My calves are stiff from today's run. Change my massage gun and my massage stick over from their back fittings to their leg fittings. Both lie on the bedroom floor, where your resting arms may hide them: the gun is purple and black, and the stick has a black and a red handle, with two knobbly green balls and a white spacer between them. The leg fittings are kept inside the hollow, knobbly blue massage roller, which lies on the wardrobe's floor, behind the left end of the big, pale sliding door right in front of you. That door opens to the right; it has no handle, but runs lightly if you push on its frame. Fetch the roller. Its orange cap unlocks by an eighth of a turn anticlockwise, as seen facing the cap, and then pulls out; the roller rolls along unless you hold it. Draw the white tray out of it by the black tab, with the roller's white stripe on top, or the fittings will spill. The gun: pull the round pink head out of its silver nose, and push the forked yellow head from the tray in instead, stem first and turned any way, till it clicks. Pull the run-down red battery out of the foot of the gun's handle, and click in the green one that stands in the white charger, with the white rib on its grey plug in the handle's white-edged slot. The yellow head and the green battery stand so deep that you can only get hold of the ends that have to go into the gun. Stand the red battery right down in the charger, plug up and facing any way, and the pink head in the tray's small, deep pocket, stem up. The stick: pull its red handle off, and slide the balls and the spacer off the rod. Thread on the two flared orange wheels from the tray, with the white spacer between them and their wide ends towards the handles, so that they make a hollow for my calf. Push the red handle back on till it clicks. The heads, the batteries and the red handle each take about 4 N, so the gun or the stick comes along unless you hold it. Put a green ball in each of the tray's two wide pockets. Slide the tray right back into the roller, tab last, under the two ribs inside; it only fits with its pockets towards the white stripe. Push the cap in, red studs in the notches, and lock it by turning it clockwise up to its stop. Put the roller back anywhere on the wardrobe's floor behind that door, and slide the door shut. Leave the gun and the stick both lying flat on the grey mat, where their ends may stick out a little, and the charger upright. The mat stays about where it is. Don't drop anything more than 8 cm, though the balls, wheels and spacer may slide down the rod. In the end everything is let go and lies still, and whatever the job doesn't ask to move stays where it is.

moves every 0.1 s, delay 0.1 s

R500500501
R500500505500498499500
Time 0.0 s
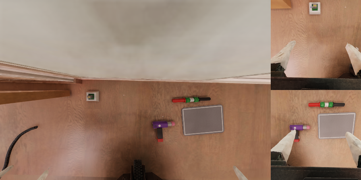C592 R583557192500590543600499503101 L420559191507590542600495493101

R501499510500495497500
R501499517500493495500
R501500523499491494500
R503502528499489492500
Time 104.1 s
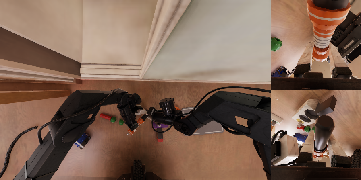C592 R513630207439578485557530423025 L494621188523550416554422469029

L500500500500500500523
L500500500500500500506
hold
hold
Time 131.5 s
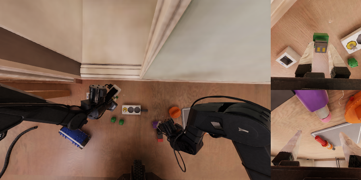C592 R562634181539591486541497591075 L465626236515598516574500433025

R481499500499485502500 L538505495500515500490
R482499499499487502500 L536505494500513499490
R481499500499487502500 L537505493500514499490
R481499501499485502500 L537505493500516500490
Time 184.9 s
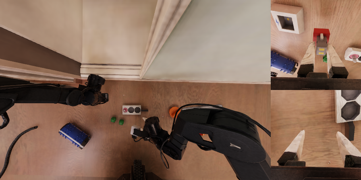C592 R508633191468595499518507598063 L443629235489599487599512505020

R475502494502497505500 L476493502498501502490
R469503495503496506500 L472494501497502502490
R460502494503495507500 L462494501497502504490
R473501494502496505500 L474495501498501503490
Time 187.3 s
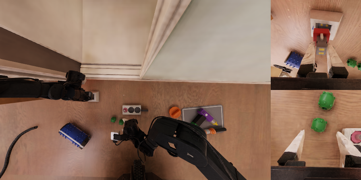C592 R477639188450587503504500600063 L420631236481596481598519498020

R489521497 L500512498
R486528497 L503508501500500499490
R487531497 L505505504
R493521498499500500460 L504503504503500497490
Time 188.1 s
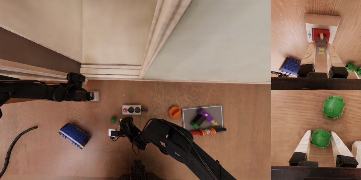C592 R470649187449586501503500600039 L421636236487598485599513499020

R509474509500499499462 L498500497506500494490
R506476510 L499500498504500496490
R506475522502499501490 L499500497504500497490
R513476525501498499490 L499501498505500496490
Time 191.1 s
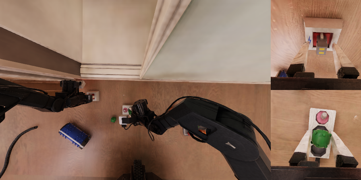C592 R489636210453588497493500600039 L419641235500600499600500500044

hold
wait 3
R499508500501500499490 L498485497499498501500
R498516501 L497471493499497502500
R499514499 L498475497
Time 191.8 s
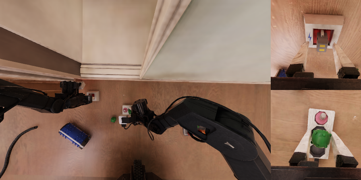C592 R488637211453588498493499600039 L419640232500600497600500501045

R500513497 L495479495500494503540
R499512498 L492481485497490505540
R499508499500500499515 L488485471494487507540
R501505498500500499515 L486490467494485508524
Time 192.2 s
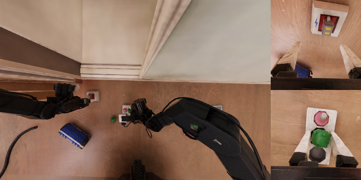C592 R488642211453588498493499600039 L416632227495600494599506511082

R501501498500500499513 L490495479496490505512
L490496478496490505500
L487496473495486507500
L490496477495491505500
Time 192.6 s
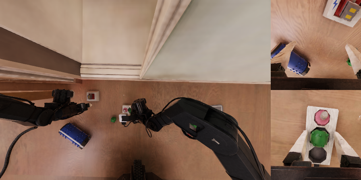C592 R488642211454589498493499600052 L412630217489598487595515528099

R505487499501499500500 L490496476495491505500
R510474498501497501500 L488496471495486507500
R507477499 L490497476495490506500
R497480502503496502511 L490498474494490506500
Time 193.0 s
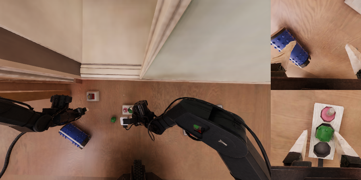C592 R491639208455589495490500599052 L408628208484596478588524541099

R491483497505492503511 L488497470494486507500
R492487494503494503506 L490497476495491505500
R483493490503492503500 L490497474495491505500
R474498486505488503500 L489497472495487507500
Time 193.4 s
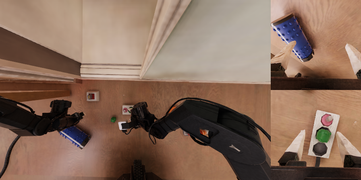C592 R488633207452588496481495598062 L404628199481593470580533551099

R476498488504490503500 L490497475495490506500
R475501481503490503500 L491498475494491505500
R472504481505488503500 L490497474495488506500
R472504482504489503500 L490497474495489506500
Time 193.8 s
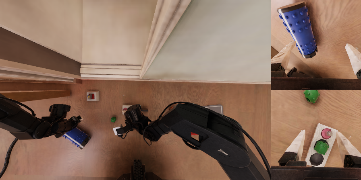C592 R479633204449586495468486594062 L401627190478590462568542560099

R474504480503490503500 L491499475495491505500
R478506484503492503500 L492502479496492504500
R481507486502493502500 L493502480496493504500
R485505487501494501500 L494501483497494503500
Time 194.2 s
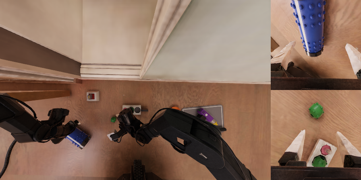C592 R470634198447584493457480588062 L397626182478586455558549565099

R488505491501496501500 L495503487498496502500
R490506494 L496505490498497501500
R492506495501498501500 L497505491499497501500
R494505495 L497505493
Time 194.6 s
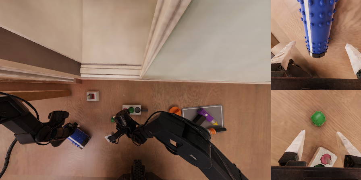C592 R466636195446584492453478586062 L396627177478584451553552566099

R495504495 L497505495
R494503496500498500500 L498504494499498501500
R494503496 L498503494
R494503497 L498504495
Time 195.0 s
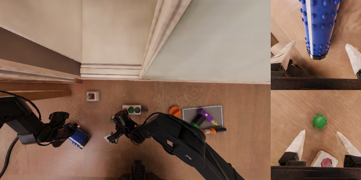C592 R464638194446584491452478585062 L395629175478584450551553567099

R496502497 L498503496
R498501498 L499502498
hold
hold
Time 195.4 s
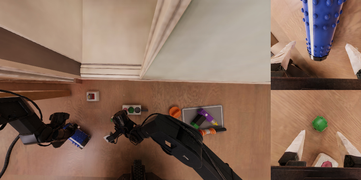C592 R463639194446584491451478584062 L395630174478584450551554567099

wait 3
R492509497 L498509495499498501500
R486519496501499500500 L495517490
R483526493 L494523485498498501500
R484529491 L493524482
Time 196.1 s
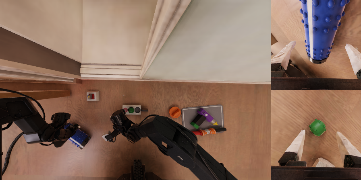C592 R459642194446583491451477584062 L394633172478583449549554568099

R491520493499500500460 L494525482
R499511496499500500460 L494524481
R502504498499500500460 L497515487499500500460
R501502502500501500463 L498506492499500500460
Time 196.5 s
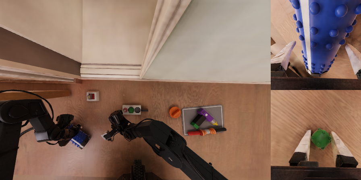C592 R455648191445583490450477584039 L391641166478583448548555568093

R501502503500501499463 L499502498499500500460
R501502503500501499463 L499501501500500500460
R501501501 L499502503501500500460
L499501503501500500460
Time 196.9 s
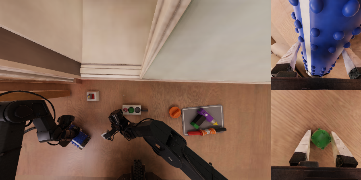C592 R455648192445583491450477584039 L391642165479582447548556568077

R508488503 L499501502
R515475506499500499490 L499501502
R513475506
R518472519499502499490 L506490509500497501490
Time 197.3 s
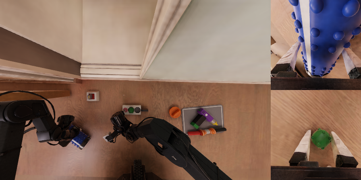C592 R460647189448584488448480583039 L391642165479582447548556568077

R529471522498503497490 L513479517500493503490
R536474522496503496490 L521479525500491503490
R535479524497504496490 L525484527500492502490
R534483524497504496490 L525488527500492501490
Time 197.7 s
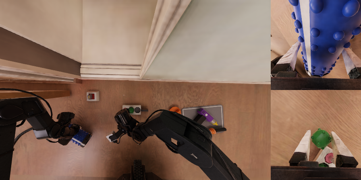C592 R471637195451586485450486585039 L396638171481582446538557573077

R533485521496503497490 L525491529500492500490
R532486520496503498490 L527492530500492500490
R533487520496504497490 L529492530500493499490
R522490515498503498490 L521493521500496499490
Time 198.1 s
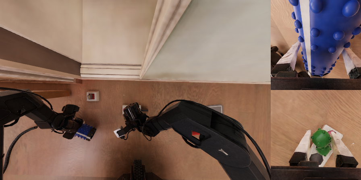C592 R483633202454587483453493588039 L405636181487582444528557577077

R520493513498502499490 L521492519500496499490
R522497512498503499490 L524491519499494499490
R528499512497503498490 L530490524499494497490
R521499511498502498490 L522492520500497498490
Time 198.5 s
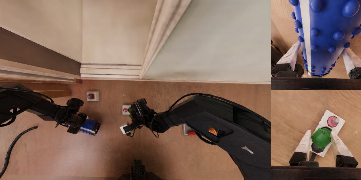C592 R492631206456588481456497590039 L413634190492582444522556579077

R514505509499502499490 L521491519499497498490
R511511506 L525490518498496498490
R514517506499502499490 L530489522498495497490
R511514504 L524492517499497497490
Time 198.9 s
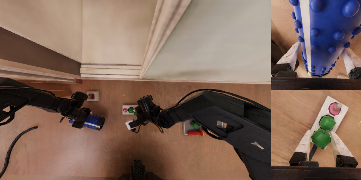C592 R499634209457588481458499591039 L422632198497582444519556581077

R504506502 L523492516499498498490
L526492517498497499490
R497499500 L532492521498496498490
R497499499 L523495516499498498490
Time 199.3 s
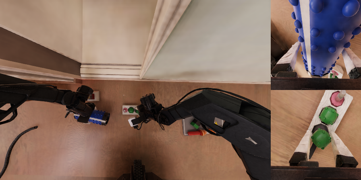C592 R501637210458589481460500591039 L430630205501582443516556581077

R498499499 L522497514499498498490
R498499499 L526497515498497499490
R499499499 L532498520499497499490
L524499512
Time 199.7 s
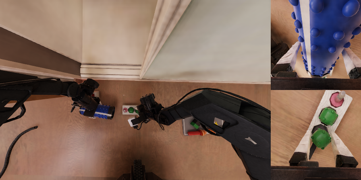C592 R501637210457588481459500591039 L440630215505583445512555583077

L522501513499498499490
L525503515499497500490
L531505520501496499490
L524503512
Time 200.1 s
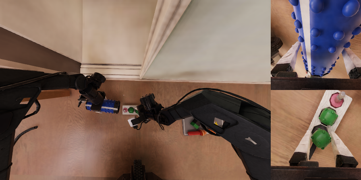C592 R501637210457588481459500591039 L449631223507584447508553585077

L520508509500498499490
L519512509500498500490
L520513510500498500490
L516510504
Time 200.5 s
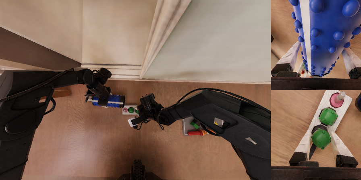C592 R501637210457588481459500591039 L456634230510586450504550587077

L511510500499500499490
L508511498
L507509498499500500490
L506508498
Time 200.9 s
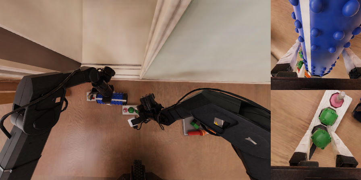C592 R501637210457588481459500591039 L460638233511587451503549587077

L506506497
L505503496498500500490
L504503495
L503503494
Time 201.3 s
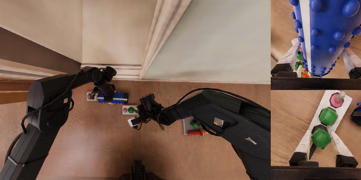C592 R501637210457588481459500591039 L461641233511587452502549587077

L503504495
L502504495
L502503496
L502501496
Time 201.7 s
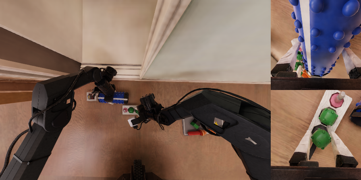C592 R501637210457588481459500591039 L461642234511587451502549587077

L502501496
L502501496
L502501496
L502501496
L501501497
L501501497
L501501497
hold
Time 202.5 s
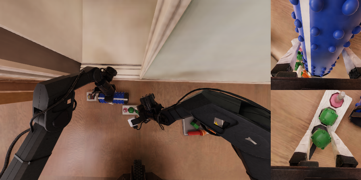C592 R501637210457588481459500591039 L461642233511586451502549587077

hold
R497506499
R494513498
R496516497
R499514496
R501509497499499499515
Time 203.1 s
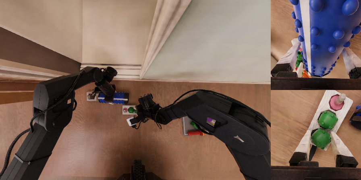C592 R499640210456588481459499591039 L461642233511586451502549587077

R502505499500499499515
R502502500500500500513
R502502500
R502502500
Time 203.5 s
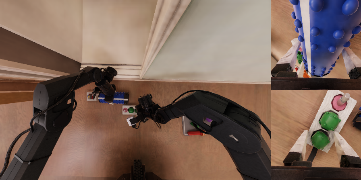C592 R498641209457588480458500591052 L461642233511586451502549587077

R502502501
R502502500
hold
hold
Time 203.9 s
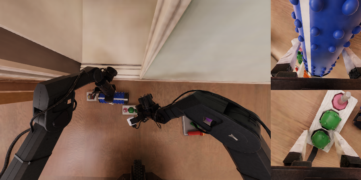C592 R499641209457588480458500591052 L461642233511586451502549587077

R508486503500501501500
R515472506499502502500
R519470507499504506485
R517474512500507510485
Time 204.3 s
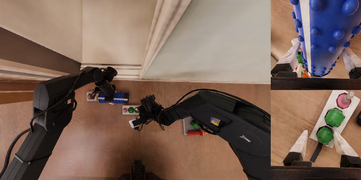C592 R502637208455587479459501591049 L461642233511586451502549587077

R518485507498509513490
R517492503497510515500
R518497501497510516500
R518499498496510515500
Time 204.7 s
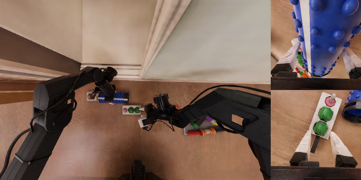C592 R507631211435574483471496595037 L461642233511586451502549587077

R518500498496510515500
R517500495496510516500
R517500494496510516500
R516501494496509515500
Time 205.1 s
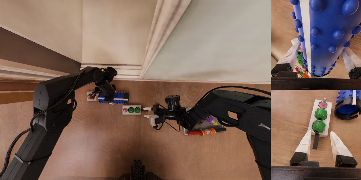C592 R513629212417556491486495599037 L461642233511586451502549587077

R514504494496508514500
R512507495496508512500
R507507495497505507500
R503508495499502503500
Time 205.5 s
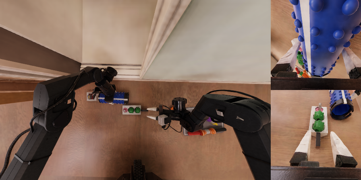C592 R517630211408539499498498600037 L461642233511586451502549587077

R500507498
R499506500500501502500
R499506500
R499507500500501502500
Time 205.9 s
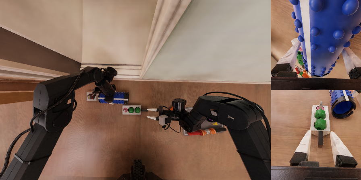C592 R518632210407536500499499600037 L461642233511586451502549587077

R499507500499501502500
R500505500
R500502500
hold
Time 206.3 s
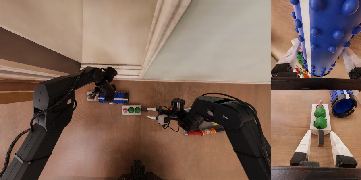C592 R517634210406535500500500600037 L461642233511586451502549587077

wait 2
R497511502500501501500
R494522504
R492530501
R491531498
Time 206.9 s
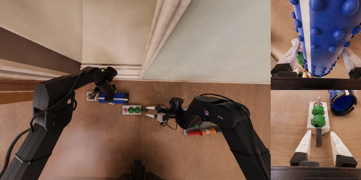C592 R516639211406534502501499600037 L461642233511586451502549587077

R494519497500500500464
R497508497500500499464
R498501498500500500477
R498500499500500500488
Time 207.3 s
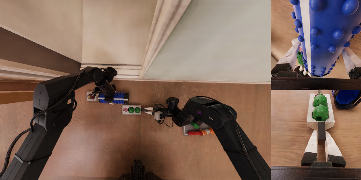C592 R515645211406534501501499600013 L461642233511586451502549587077

R498500500500500500488
R498500500500500500488
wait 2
R505494499
R512488499
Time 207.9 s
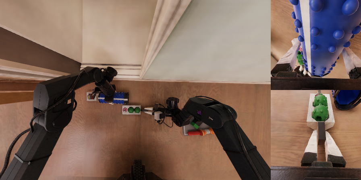C592 R514645211406534502501499600013 L461642233511586451502549587077

R522487499501501500490
R528486504
R531489509503501501490
R531492513503501501490
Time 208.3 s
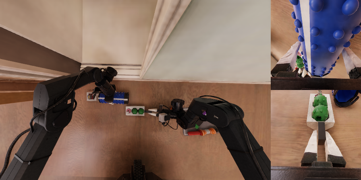C592 R522643209407536503503500600013 L461642233511586451502549587077

R525494521503501502490
R521495527503501502490
R512496531503500502490
R505496530504500502490
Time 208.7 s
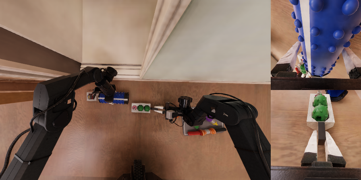C592 R532642215407536505504499600013 L461642233511586451502549587077

R501495525503500502490
R498496519502500502490
R497497516
R496497514502500502490
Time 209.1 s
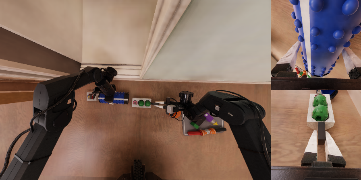C592 R532642223407536506505495600013 L461642233511586451502549587077

R495496512
R496495508
R495495506
R494495505
